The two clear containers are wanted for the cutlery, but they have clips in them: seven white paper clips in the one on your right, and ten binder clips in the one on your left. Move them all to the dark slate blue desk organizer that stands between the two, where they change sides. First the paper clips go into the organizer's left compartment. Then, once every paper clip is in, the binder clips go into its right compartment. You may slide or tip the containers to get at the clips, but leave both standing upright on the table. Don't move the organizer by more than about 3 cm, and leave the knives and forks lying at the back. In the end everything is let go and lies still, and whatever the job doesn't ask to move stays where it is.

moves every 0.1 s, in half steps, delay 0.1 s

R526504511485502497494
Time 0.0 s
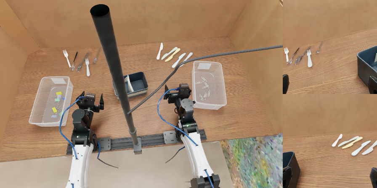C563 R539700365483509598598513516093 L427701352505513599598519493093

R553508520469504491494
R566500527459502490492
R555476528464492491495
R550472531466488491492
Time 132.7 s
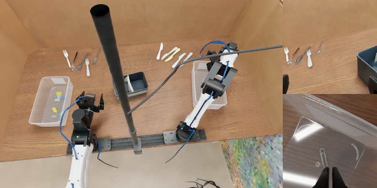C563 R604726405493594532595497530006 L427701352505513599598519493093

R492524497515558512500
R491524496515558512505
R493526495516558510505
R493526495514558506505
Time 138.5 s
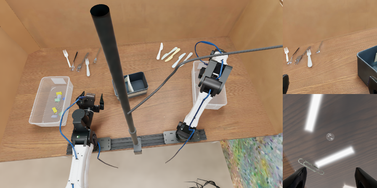C563 R597737389499600498592500461058 L427701352505513599598519493093

R503492505
R501494502
R500496500
R500496500
R500496500
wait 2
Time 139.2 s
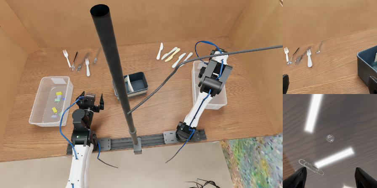C563 R597736389500600499592500462058 L427701352505513599598519493093

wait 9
R486496498507492514485
R471498497512484528485
R457500495514478540478
R449506488512478550485
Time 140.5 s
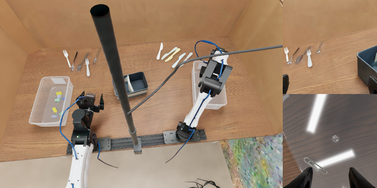C563 R595735390495600502594506467040 L427701352505513599598519493093

R451508487513478552479
R455510492511480548485
R460514496510482542493
R473518500508490532500
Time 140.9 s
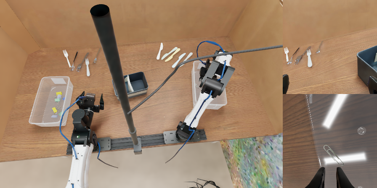C563 R588733388474596505594527478015 L427701352505513599598519493093

R481522503506492529485
R481522498503494528485
R481522498502492530500
R479522499502492530500
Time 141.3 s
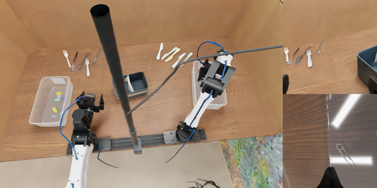C563 R585733388463593506592537485000 L427701352505513599598519493093

R485524501503494528500
R489522501502498521500
R494522501500500518500
R497520499498502514500
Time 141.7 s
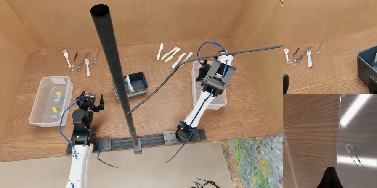C563 R582733388455589506589545490000 L427701352505513599598519493093

R499522498497502513500
R501524497497504511500
R501524497497504511500
R501520497497504508500
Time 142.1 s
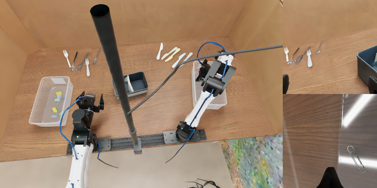C563 R582734388453588506588547490000 L427701352505513599598519493093

R500510500
hold
hold
hold
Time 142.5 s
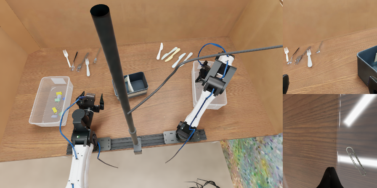C563 R582735388451587506586550489000 L427701352505513599598519493093

hold
R501520497
R501534497
R495542491
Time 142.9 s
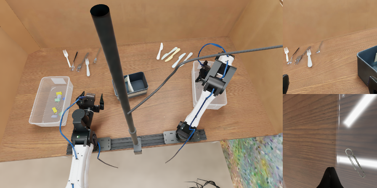C563 R582736389451587507586549490000 L427701352505513599598519493093

R491542482493500504500
R490536480493500504500
R491530482495500503500
R492526484495500503500
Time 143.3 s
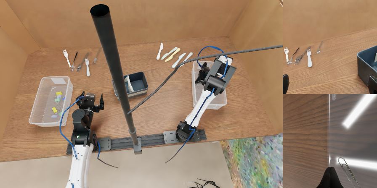C563 R583741390451587507587549490000 L427701352505513599598519493093

R492526484495500503500
R490528485495500503500
R489528483493500504500
R489522483493500504500
